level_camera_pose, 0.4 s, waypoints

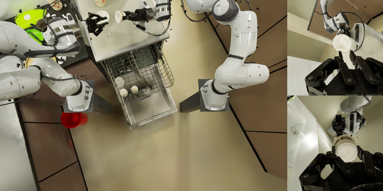R -134 892 663, -82 -42 -39, 57 -49 -66, 58. L -224 866 616, 80 28 53, 4 86 -51, 26. Camera 1129, 0 98 18, 100 0 0
R467723416418458461557451434058 L444716404580528553504586449026

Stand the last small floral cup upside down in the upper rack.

R475733402415498448540434436018
